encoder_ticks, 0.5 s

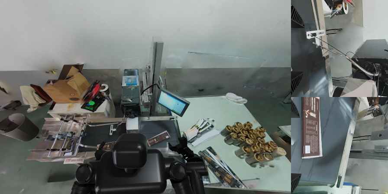R joints 60 -17 -43 -154 -28 39 33, 265 -327 124, 75 31 -59, 38 -93 -1, 94. L joints 70 16 8 -146 9 -2 -3, 266 218 128, 94 -22 -27, -24 -97 -2, 80. Camera -125 -53 1174, 65 -4 -76, -4 -100 2
2730,1856,1555,298,1730,2494,2422,94,2843,2231,2138,384,2156,2022,2009,80

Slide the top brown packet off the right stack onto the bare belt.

2691,1677,1600,462,1777,2347,2578,85,2774,2377,2127,397,2102,2079,1931,20
